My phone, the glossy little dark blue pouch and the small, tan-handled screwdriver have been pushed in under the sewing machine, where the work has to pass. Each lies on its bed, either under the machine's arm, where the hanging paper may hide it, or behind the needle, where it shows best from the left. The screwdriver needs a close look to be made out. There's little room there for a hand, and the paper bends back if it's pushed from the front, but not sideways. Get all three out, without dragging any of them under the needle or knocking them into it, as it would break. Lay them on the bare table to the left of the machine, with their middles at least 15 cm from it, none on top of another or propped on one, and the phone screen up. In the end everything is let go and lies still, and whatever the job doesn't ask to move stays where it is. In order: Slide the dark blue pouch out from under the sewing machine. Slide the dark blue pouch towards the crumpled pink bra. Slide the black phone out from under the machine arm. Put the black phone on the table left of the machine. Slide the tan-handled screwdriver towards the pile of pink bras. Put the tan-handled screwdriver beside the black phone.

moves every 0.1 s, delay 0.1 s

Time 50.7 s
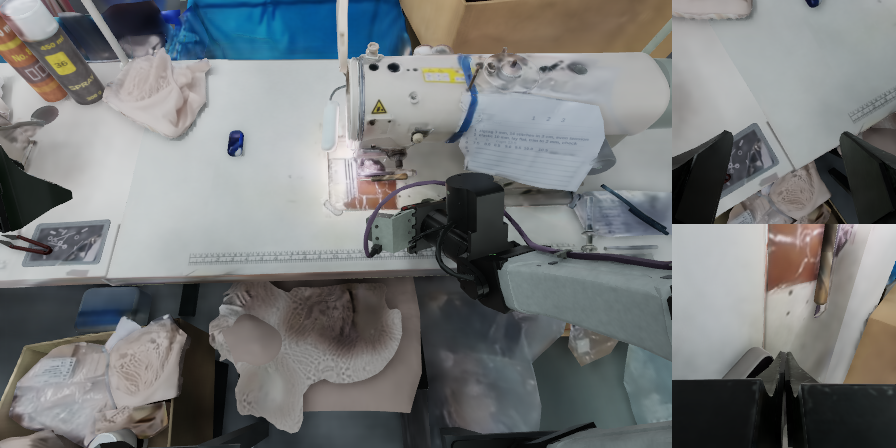C563 R543638325470563571490423564000 L408593309539557572588498453087

R503514472488503497500
R503514470488503497500
R503514470488502497500
R504515473488502498500
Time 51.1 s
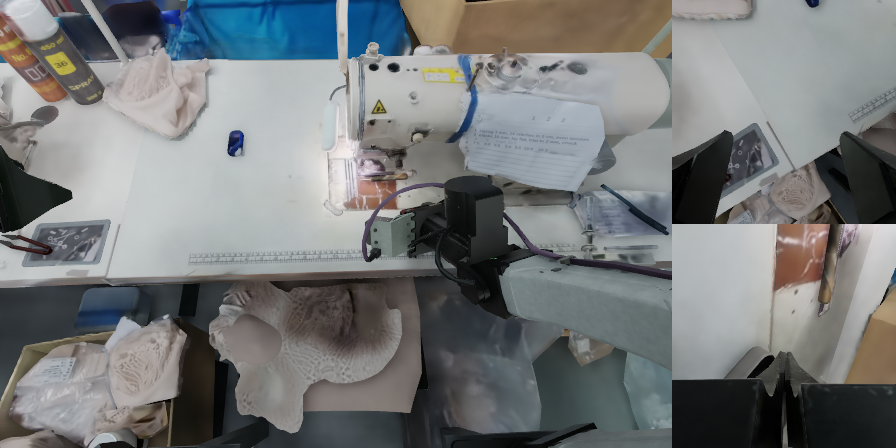C563 R543638323471564571489424565000 L408593309539557572588498453087

R504515477489502498500
R504515479489502498500
R504515479489502498500
R504515479489502498500
R504515479489502498500
